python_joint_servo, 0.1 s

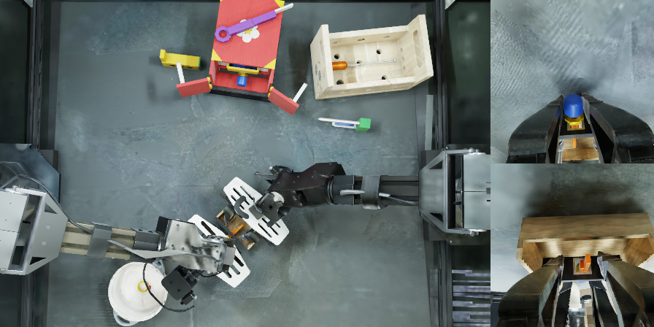R joints -2 25 20 -132 -30 -84, -69 8 20, -36 38 -85, -72 -69 0, 32. L joints -12 27 8 -3 55 124, -104 40 23, -4 2 -100, 72 69 -2, 17. Camera 3 4 952, 7 -2 -100, 0 -100 2
right.servo_j([-0.033, 0.431, 0.345, -2.305, -0.524, -1.469])
right.gripper.move(0.032)
left.servo_j([-0.213, 0.468, 0.139, -0.045, 0.959, 2.172])
left.gripper.move(0.017)

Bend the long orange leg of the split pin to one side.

right.gripper.move(0.033)
left.servo_j([-0.192, 0.492, 0.117, -0.044, 0.971, 2.189])
left.gripper.move(0.000)
